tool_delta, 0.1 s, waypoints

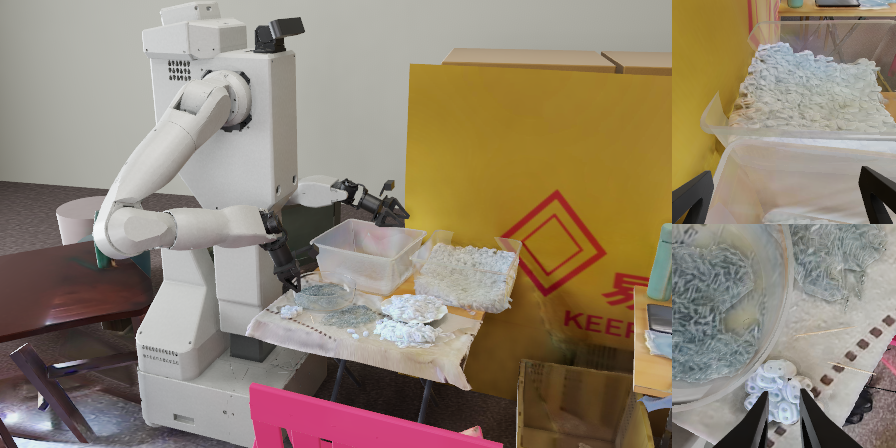R -114 818 1704, 37 93 4, 6 2 -100, 19. L 221 721 2016, 88 37 -30, -33 1 -95, 89. Camera 902, 0 34 94, 100 0 0

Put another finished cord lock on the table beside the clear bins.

R468503498499497499499 L500500500
